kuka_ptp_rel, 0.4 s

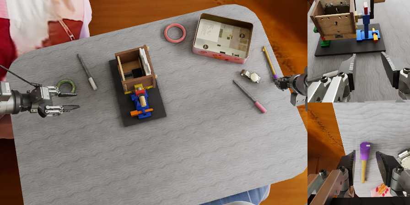R joints -131 -14 57 92 -72 19 -11, 470 -501 57, 48 0 -88, 3 100 2, 32. L joints 147 41 -77 -63 -77 -25 67, 524 200 200, 0 -82 -57, -100 1 0, 35. Camera 106 63 1254, 31 -9 -95, -26 -97 0

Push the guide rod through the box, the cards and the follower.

R: PTP_REL {A1 -2.25, A2 -1.98, A3 0.29, A4 -1.60, A5 1.21, A6 -1.69, A7 0.82}
R: GRIP(30.9)
L: GRIP(34.5)
